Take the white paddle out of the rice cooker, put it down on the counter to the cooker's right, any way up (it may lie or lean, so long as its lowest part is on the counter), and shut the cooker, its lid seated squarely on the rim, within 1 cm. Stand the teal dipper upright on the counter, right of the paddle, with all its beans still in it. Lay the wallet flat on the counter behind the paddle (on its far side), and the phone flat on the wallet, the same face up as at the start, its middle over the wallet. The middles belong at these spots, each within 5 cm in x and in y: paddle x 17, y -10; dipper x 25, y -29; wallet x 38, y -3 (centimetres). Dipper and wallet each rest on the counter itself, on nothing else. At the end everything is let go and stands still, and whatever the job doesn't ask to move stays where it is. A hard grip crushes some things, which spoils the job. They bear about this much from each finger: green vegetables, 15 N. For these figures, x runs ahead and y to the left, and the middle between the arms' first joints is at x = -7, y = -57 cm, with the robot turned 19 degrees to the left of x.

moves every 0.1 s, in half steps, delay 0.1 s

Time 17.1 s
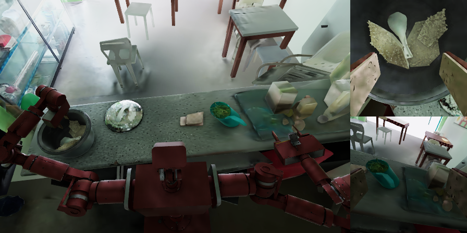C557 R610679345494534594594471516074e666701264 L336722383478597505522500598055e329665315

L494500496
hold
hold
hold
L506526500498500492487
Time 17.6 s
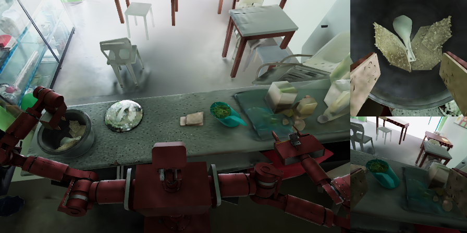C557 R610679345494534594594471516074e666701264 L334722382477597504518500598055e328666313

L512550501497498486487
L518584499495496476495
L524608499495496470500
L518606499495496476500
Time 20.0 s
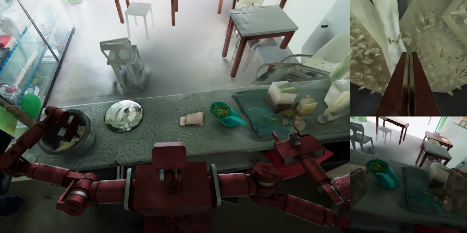C557 R610679345494534594594471516074e666701264 L339763382501600501515499599000e319687314

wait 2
L500488498500500500540
L500476496500500500540
L498474492500500500525
L499476488500500500505
L500486494
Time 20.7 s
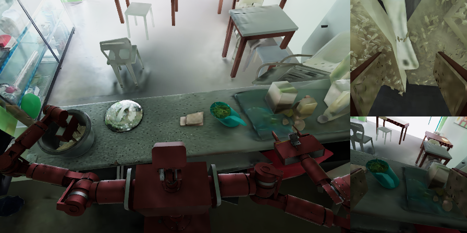C557 R610679345494534594594471516074e666701264 L339760380500600500514500599044e319686313

L500496500
hold
hold
L484496499500496510521
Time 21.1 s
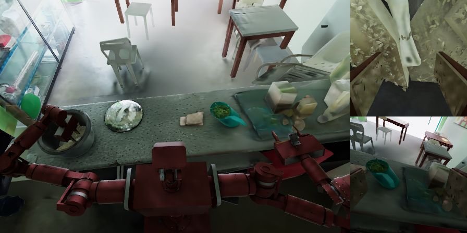C557 R610679345494534594594471516074e666701264 L339759380501600500515500599044e318686312

L468494497501490518521
L458492498503488524506
L452492498503486528500
L458492498501488524500
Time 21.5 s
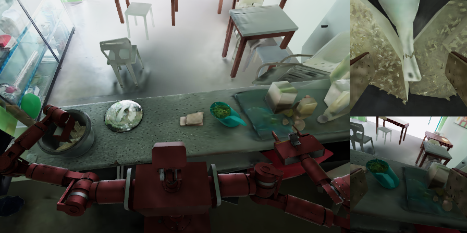C557 R610679345494534594594471516074e666701264 L332757380487599501507500600065e319686312

L466494498501492518500
L482498499502496508500
L496500500
hold
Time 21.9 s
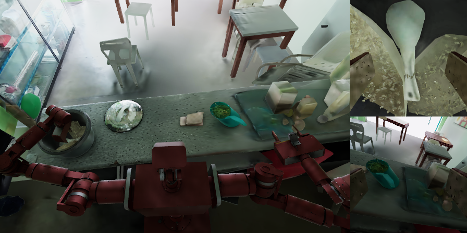C557 R610679345494534594594471516074e666701264 L326756379476597500502500600065e319685313

hold
L520500501499500488460
L538500504499502476460
L550500504499504468460
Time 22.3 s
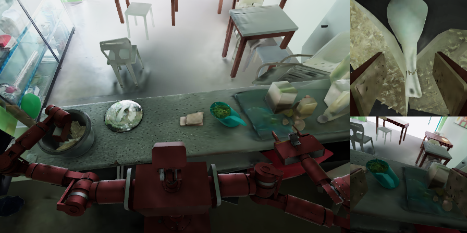C557 R610679345494534594594471516074e666701264 L329756379482598499502501600036e319685312

L554500504498504464470
L556500504498504464494
L556500506500504464500
L550506506499504468500
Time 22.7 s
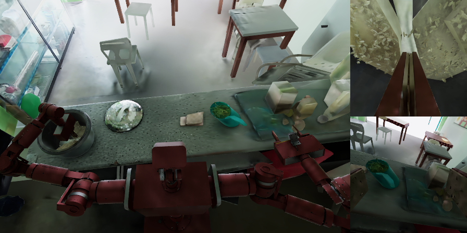C557 R610679345494534594594471516074e666701264 L340756380508600499505501600000e319686312

L546510504499504470500
L530518501499502482500
L516528501498500492500
L508530500
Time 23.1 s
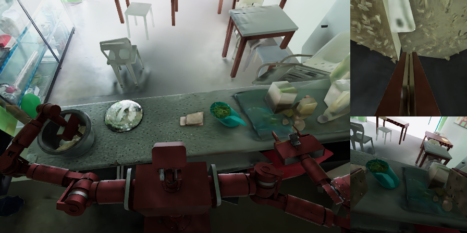C557 R610679345494534594594471516074e666701264 L348759381525597498507500600000e318688313

L504530500
L502518500
L500506500
hold
